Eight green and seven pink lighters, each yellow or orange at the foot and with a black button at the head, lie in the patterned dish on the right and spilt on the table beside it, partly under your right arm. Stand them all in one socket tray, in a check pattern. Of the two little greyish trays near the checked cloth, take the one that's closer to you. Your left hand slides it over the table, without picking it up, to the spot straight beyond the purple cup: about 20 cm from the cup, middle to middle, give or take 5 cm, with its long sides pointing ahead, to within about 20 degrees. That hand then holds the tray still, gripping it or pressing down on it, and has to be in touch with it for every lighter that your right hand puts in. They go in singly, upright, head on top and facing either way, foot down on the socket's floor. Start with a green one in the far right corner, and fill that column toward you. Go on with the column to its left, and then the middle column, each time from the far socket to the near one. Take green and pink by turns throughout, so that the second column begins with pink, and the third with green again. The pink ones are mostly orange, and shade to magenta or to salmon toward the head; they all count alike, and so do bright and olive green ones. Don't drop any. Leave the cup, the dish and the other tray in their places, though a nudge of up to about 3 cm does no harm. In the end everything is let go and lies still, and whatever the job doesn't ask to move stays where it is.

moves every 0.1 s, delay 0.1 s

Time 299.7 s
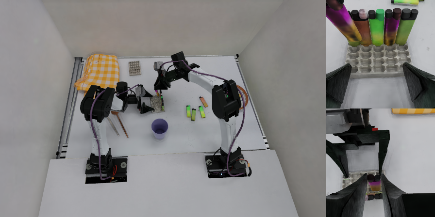C561 R490696392410541489490505599022 L489722382598516513513501401090

R498503499504496506490 L499509499498498503500
R498500500504496506490 L499509498498498503500
R498499501504496506490 L499509498498499503500
R498499501503496506490 L499509498497499503500
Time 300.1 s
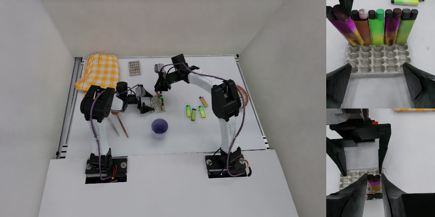C561 R491700391409541489489504599022 L489722382598516513513501401090

R497498500503496505490 L499509498497499503500
R496499499503496505490 L499509499498498503500
R496498498503496505490 L499509498498499503500
R496496498503496505490 L499509498498499503500
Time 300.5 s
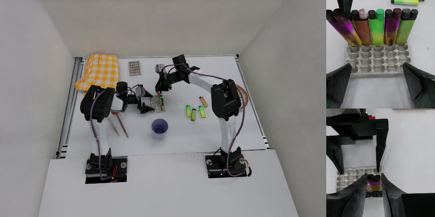C561 R492701393409541489489503599022 L489722382598516513513501401090

R496495498502496505490 L499509498498499503500
R496494498502496505490 L499509498498499503500
R496494498502496505490 L499509499498498503500
R495493498502496505490 L499509499498498503500
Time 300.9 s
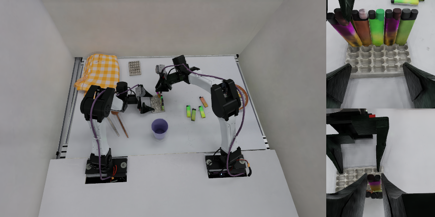C561 R492702392409540489489503599022 L489722382598516513513501401090

R496494498502497504490 L499509499498499503500
R497496499501498503490 L499509498497499503500
R499497500 L499509498497499503500
L499509498498499503500
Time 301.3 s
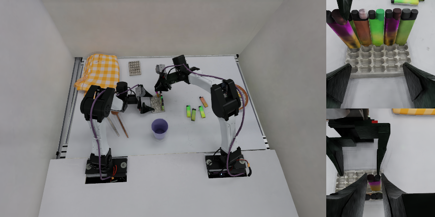C561 R491700392408537487486501599022 L489722382598516513513501401090

L499509499498498503500
L499509499498499503500
L499509498498499503500
R501502501 L499509498498498503500
R502503501500499500490 L499509499498498503500
R503505501 L499509499498498503500
R504505501 L499510498497499503500
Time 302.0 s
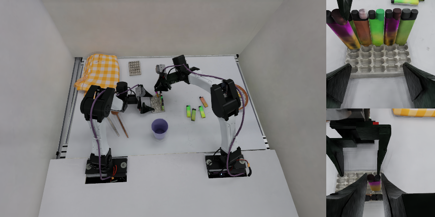C561 R491701392408536486485501599022 L489722382598516513513501401090

R504504501 L499510498497499503500
R503502500 L499509498497499503500
R502503498 L499509499498498503500
R501505498 L499509499498498503500
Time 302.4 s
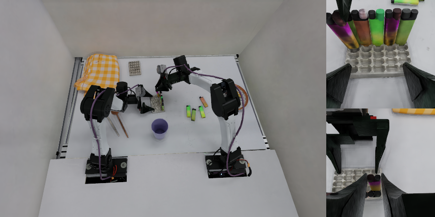C561 R492702393408536486485500599022 L489722382598516513513501401090

R500506497 L499509498498498503500
R499507497 L499509498497499503500
R499506497 L499510498497499503500
R498505498 L499509498497499503500
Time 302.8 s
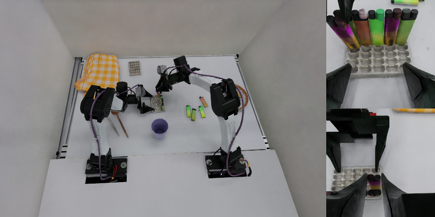C561 R493703393408536486485501599022 L489722382598516513513501401090

R498504498 L499509499498498503500
R497504498 L499509499498498503500
R498504498 L499509499498499503500
R498504497 L499509498497499503500
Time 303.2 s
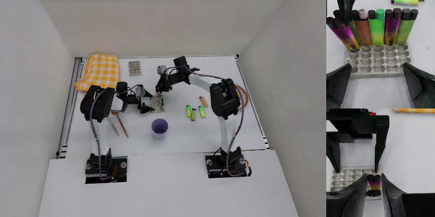C561 R492703393408536486485500599022 L489722382598516513513501401090

R498504498 L499509498497499503500
R498504498 L499509499498498503500
R498504498 L499509498498498503500
R499503498 L499509498498499503500
R499503499 L499509498497499503500
R499502499 L499509498497499503500
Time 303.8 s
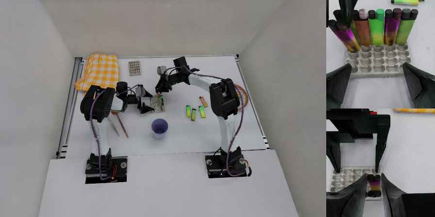C561 R492704393408535485484500599022 L489722382598516513513501401090

L499509499498498503500
L499509499498498503500
L499509498498499503500
L499509498497498503500
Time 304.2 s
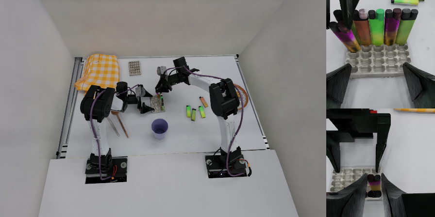C561 R492705393408536485485500599022 L489722382598516513513501401090

L499509498497498503500
R500498499500500499514 L499509499498499503500
L499509498497499503500
R500498499 L499509498497498503500
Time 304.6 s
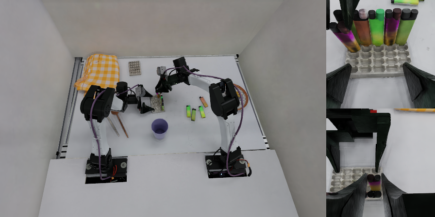C561 R492705393408536486485501599027 L489722382598516513513501401090

R500497501500500500493 L499509499498498503500
R501495502501500500492 L499509499498499503500
R502493503501500501493 L499509498497499503500
R503488503 L499509498497499503500
